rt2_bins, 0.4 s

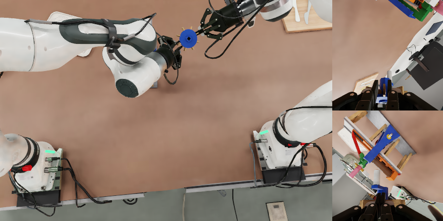R 377 -191 294, -10 86 -50, -71 -42 -57, 4. L 334 -112 287, 71 -50 -49, 70 42 58, 19. Camera -210 -24 1088, 33 -2 -94, -9 -100 -1

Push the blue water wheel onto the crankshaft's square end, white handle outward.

0 128 128 128 128 128 128 254 132 125 125 128 128 128 200
